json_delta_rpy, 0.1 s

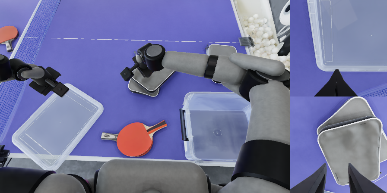R 444 26 184, 12 -7 -99, 80 59 5, 31. L 338 411 188, 1 0 -100, -87 50 -1, 0. Camera 49 12 775, 42 2 -91, 4 -100 0

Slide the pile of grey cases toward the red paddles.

{"right": {"position": {"x": 0.1, "y": 9.3, "z": -10.5}, "rotation": {"roll": -0.7, "pitch": -1.9, "yaw": -0.2}, "grip": 0.25}}
